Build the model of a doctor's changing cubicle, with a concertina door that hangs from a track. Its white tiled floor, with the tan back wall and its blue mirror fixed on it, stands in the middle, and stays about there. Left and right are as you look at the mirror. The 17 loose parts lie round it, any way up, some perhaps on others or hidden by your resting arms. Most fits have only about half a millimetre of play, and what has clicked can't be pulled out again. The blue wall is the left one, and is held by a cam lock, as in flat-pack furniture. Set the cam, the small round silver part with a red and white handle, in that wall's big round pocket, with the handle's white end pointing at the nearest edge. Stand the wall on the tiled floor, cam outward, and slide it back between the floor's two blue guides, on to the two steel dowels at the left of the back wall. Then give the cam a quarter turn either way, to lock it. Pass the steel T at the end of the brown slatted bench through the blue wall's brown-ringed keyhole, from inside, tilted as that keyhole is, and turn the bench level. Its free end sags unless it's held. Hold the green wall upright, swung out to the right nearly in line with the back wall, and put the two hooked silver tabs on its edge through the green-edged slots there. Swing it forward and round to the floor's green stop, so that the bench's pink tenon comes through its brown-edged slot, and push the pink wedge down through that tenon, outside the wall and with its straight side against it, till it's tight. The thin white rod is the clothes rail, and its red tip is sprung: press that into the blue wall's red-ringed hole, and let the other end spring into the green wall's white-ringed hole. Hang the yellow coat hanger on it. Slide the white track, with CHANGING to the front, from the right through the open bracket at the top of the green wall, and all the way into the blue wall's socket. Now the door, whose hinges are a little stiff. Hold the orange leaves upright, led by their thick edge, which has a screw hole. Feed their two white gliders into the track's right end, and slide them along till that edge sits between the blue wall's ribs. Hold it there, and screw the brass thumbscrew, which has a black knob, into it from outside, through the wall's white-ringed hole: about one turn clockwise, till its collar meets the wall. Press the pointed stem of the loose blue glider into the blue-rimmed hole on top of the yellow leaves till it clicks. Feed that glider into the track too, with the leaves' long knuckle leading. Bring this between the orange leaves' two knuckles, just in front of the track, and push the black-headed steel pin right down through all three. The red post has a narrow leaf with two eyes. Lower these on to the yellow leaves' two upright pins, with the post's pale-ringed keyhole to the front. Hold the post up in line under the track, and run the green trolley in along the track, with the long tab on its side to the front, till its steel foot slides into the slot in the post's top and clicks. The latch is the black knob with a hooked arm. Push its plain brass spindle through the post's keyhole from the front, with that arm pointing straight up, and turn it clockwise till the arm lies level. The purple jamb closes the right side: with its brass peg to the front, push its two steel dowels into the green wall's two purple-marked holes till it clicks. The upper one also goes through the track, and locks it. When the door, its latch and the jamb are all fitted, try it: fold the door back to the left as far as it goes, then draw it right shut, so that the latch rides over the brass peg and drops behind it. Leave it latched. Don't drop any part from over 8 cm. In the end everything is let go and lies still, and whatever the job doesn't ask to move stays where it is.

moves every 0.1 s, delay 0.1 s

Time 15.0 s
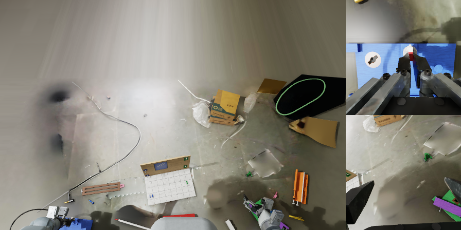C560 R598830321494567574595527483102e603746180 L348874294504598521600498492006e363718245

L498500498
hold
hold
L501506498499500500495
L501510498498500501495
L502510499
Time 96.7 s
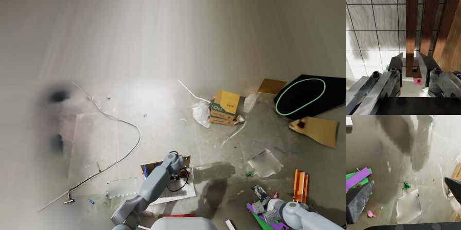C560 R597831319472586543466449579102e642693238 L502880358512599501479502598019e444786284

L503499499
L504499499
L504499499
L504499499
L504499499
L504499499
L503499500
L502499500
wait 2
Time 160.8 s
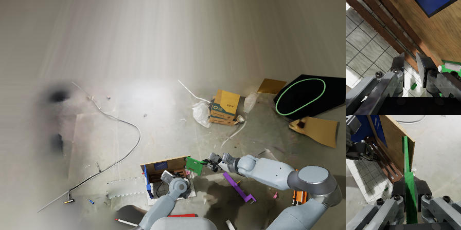C560 R532830365434570529539498592013e621708301 L493869354490592537548472583017e444795255

L496500505494486491500
L498501502493485491500
L500501501493484490500e496497516
L499501501493484490500e490495518
L496500503493485492500
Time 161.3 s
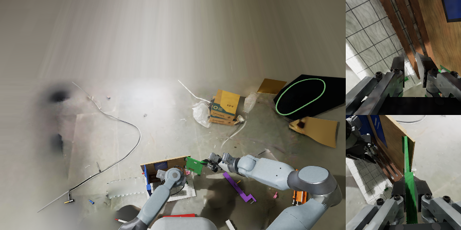C560 R532830365434570529539498592013e621708301 L492869355498597523518478596017e444794262

L500500502492485491500
L500500502492485492500e497495517
L499500502491484492500e492494520
L497499504491485494500
L499498504491485494500
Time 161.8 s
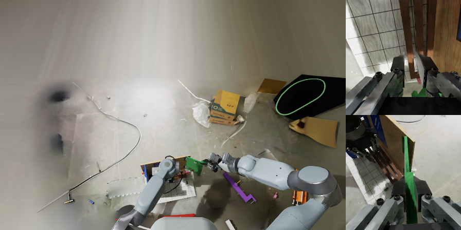C560 R532830365434570529539498592013e621708301 L491870355507599507489493599017e442792269

L501498503495491496500
L500499502498497498500e496497506
Le494498504
L499500502
hold
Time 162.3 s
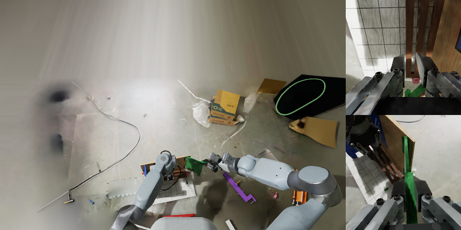C560 R532830365434570529539498592013e621708301 L491869355511599503481499598017e443791272

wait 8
L503510500502500500500
L505518499
L506521494501501500500
L502513496e495499500
L501510498e493498504
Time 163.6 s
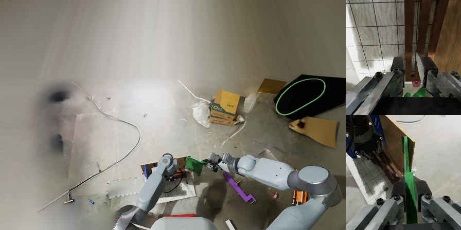C560 R532830365434570529539498592013e621708301 L495875355512599506481497598017e445791271

L497510502
L499510500
L501509499
L501507500
L500507500e495498504
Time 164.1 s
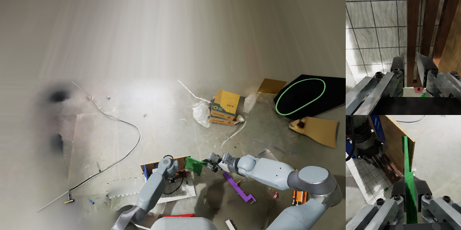C560 R532830365434570529539498592013e621708301 L494880355510599506482496598017e444791272

L500507501e494498505
L497507501
L498504499500500501482
L499502499500500500482
L500500500500500500489
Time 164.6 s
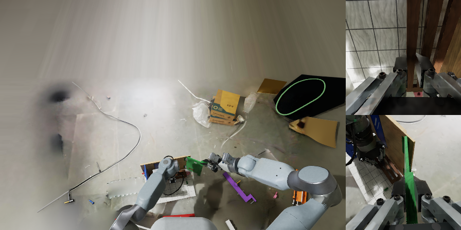C560 R532830365434570529539498592013e621708301 L494882356510599506481496598012e443790273

L500500500500500500488
L500500499500500500488
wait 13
L501496500500500497490
L502492500500500494490
L502489501500500492490
L501489501500500492490
L501489501499500492490e485498499
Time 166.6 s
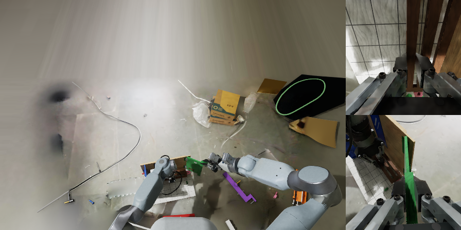C560 R532830365434570529539498592013e621708301 L495878356520598506481498598012e440791272

L501489501499500493490e484497501
L500493501500500496490
L500497501
hold
hold
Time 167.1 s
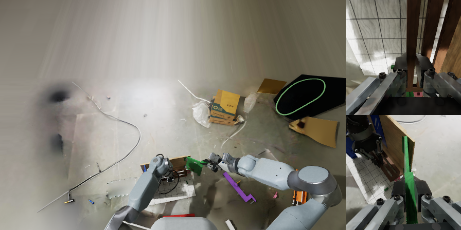C560 R532830365434570529539498592013e622708301 L495875356527596505481501598012e436790272

hold
hold
hold
hold
hold
hold
hold
hold
hold
L500500501
L499499502
L499499501
L499500501
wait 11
R498501497500504500490
R497501495501507500490
R496501493501509500490
R496501493501509499490
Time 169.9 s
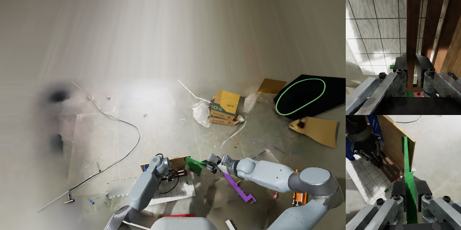C560 R531830363437569535546498589013e623708299 L495875356527596505480501598012e436790272

R495501493500509499490
R495501494500509500490
R496501494500508500490
R495501494500508500490
R495501494500509500490
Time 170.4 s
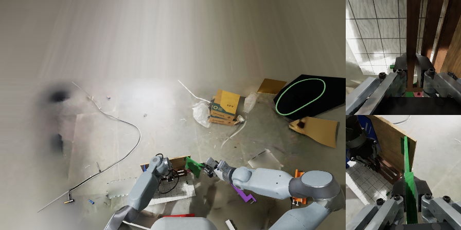C560 R529831361443569545560497580013e624710298 L495875356527596505480501598012e436790272

R495501494500509500490
R495500494500508500490
R494501494500508500490
R496501496500505500490
R498500498
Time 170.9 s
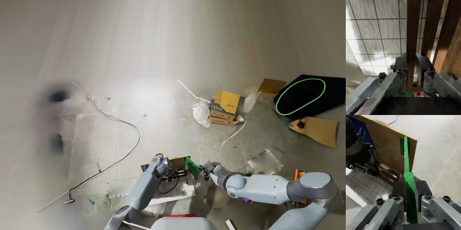C560 R527831359450569552571497571013e624712298 L495876356527596504481501598012e436790272

hold
hold
R497501498500503500490
R496501496500506500490
R495501495500507500490
R495501496500507500490
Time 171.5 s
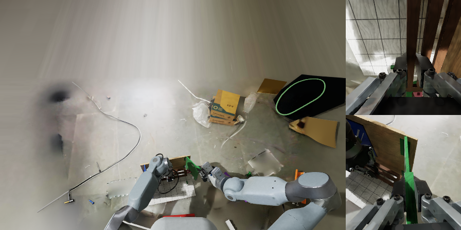C560 R526831358454569556575497566013e623714298 L495876356527596504481501598012e436790272

R496501497499504500490
R498501498
hold
hold
R497501498500503500490
R495501497500506500490
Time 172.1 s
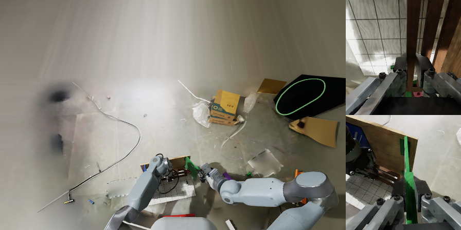C560 R525831357457569558579497561013e622716300 L495876356527596504481501598012e436790272

R493501496500507500490
R493501496500508500490
R493501496500508500490
R493501496500508500490
R493501496500508500490
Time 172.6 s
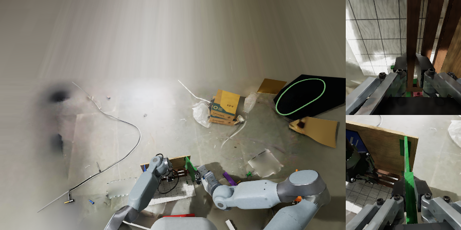C560 R522831356467569564587497549012e619720303 L495876356527596504481501598012e436790272

R492501496500508500490
R495501498500504500490
R497501499
R498501499
R498501500
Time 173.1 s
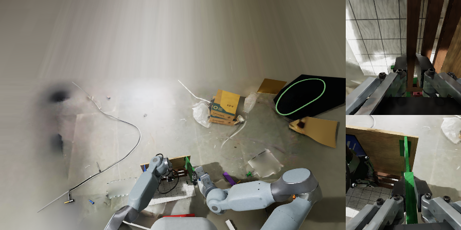C560 R521831355472569566591497542013e614725306 L495876356527596504481501598012e436790272

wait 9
R496501499500504500490
R493502498500508500490
R491502497500509501490
R490502497500509501490
R493502498500505500490
R493502498499504500490
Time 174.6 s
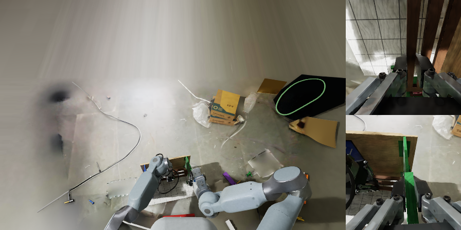C560 R519831354482569570596496529013e609730309 L495876356527596504481501598012e436790272

R492501499500507501490
R493501499500505501490
R492502499500505501490
R491502499500507500490
R492501499500505501490
